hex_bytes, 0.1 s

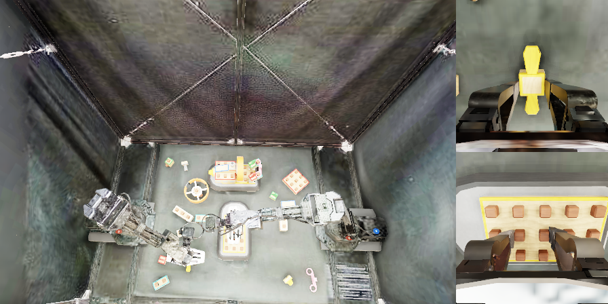R 25 1155 193, 1 100 -1, -3 -1 -100, 45. L -173 1208 72, 0 100 0, 100 0 -4, 31. Camera 1228, 0 90 44, 100 0 0

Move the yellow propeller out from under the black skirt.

80E80B8107F9804802EBC800800800800800800FFF
